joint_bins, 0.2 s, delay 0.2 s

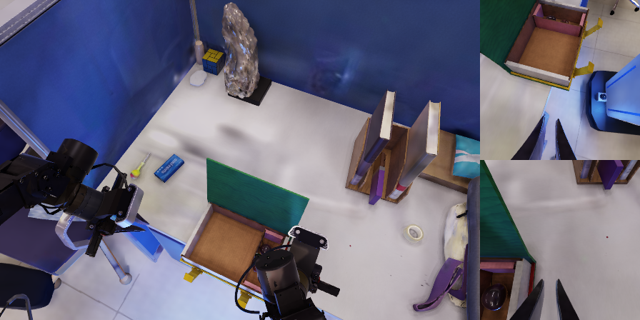R joints 34 89 48 -9 34 33, 358 -162 74, 73 -15 -67, -17 -98 3, 14. L joints 0 94 74 -59 42 79, 321 174 133, 6 -70 -72, -100 -9 1, 13. Camera 166 -77 747, 50 13 -86, 24 -97 0

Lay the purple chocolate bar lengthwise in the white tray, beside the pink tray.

94 145 112 194 100 96 42 128 128 128 128 128 128 41
